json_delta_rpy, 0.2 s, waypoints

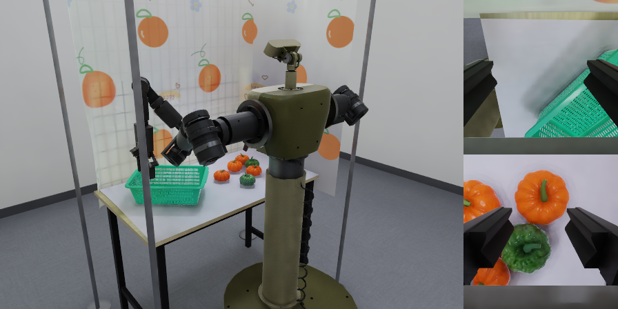R 539 -291 114, 33 11 -94, 30 -95 0, 50. L 337 430 211, 0 3 -100, 100 -1 0, 78. Camera -824 960 746, 72 -60 -34, -64 -77 0

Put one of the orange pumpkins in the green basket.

{"right": {"position": {"x": 11.2, "y": 2.0, "z": -5.3}, "rotation": {"roll": 0.1, "pitch": -0.1, "yaw": 0.0}, "grip": 0.36}, "left": {"position": {"x": 0.2, "y": 0.3, "z": 0.0}, "rotation": {"roll": 0.1, "pitch": 0.0, "yaw": 0.0}}}
